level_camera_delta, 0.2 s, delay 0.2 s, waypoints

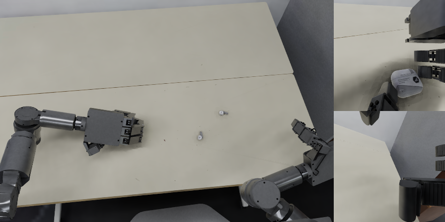R 442 765 358, -10 35 93, -95 -31 2, 124, tips -61 -28 152, -103 -169 146, -79 -190 142, -6 -90 64. L -152 859 403, -8 88 47, 96 -6 28, 50, tips -57 81 130, -68 144 127, -40 157 128, -11 105 33. Camera 887, 0 88 48, 100 0 0

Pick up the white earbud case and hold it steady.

R500500500t500500500i500500500 L501501486500495500499t500500500i500499500r500500500
